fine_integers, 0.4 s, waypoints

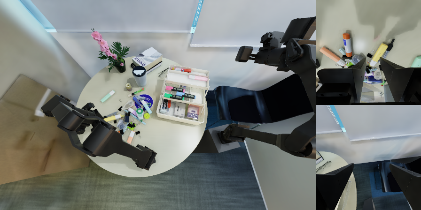R 328 -360 285, 71 -27 -64, -38 -93 -2, 86. L 244 439 72, 3 -27 -96, 91 40 -9, 32. Camera 12 182 652, 41 -10 -91, -23 -97 1
32768,-36029,28531,26738,-5375,12512,8600,24402,43941,7169,15980,24833,-3191,3247

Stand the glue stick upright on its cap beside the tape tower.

32768,-36027,28527,26737,-5365,12510,8600,15888,42541,5161,16896,22608,-3424,3228
